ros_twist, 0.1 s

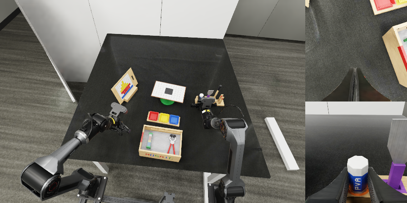R 562 -268 72, 98 7 -17, 8 -100 1, 24. L 266 206 190, 43 -19 -88, -41 -91 0, 0. Camera -137 33 999, 57 2 -82, 6 -100 2

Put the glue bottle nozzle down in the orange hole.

right_twist: {linear: {x: -0.002, y: -0.001, z: 0.009}, angular: {x: -0.06, y: -0.01, z: 0.01}}
right_gripper: {position: 0.000}
left_twist: {linear: {x: 0.000, y: 0.000, z: 0.000}, angular: {x: 0.00, y: 0.00, z: 0.00}}
left_gripper: {position: 0.000}
